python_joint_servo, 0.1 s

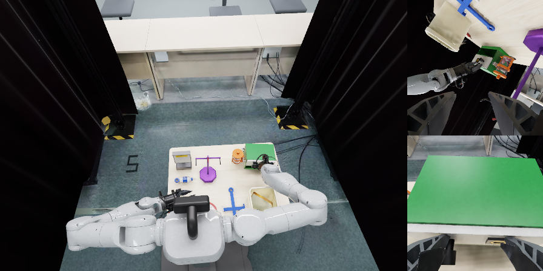R joints -1 -9 -38 -99 102 6 -21, 455 -429 138, 66 -7 -75, -10 -100 0, 67. L joints 68 -14 -12 -122 112 14 19, 251 23 223, 33 -92 -21, 79 39 -48, 41. Camera -155 -43 1414, 56 -1 -83, -5 -100 -2
right.servo_j([-0.016, -0.163, -0.665, -1.728, 1.788, 0.102, -0.359])
right.gripper.move(0.067)
left.servo_j([1.190, -0.248, -0.215, -2.127, 1.954, 0.240, 0.329])
left.gripper.move(0.041)

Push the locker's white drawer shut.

right.servo_j([0.000, -0.070, -0.661, -1.828, 1.734, 0.116, -0.393])
right.gripper.move(0.042)
left.gripper.move(0.042)
